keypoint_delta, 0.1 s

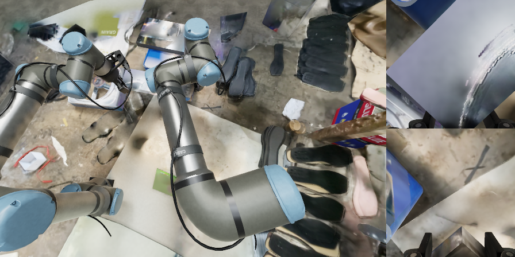R -41 725 386, -7 100 -6, 55 -1 -84, 63. L -370 725 388, 7 100 5, 55 0 -83, 58. Camera 980, -5 97 23, 100 5 0

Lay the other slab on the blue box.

R499486510509499484488501516 L504487509493501515511501489
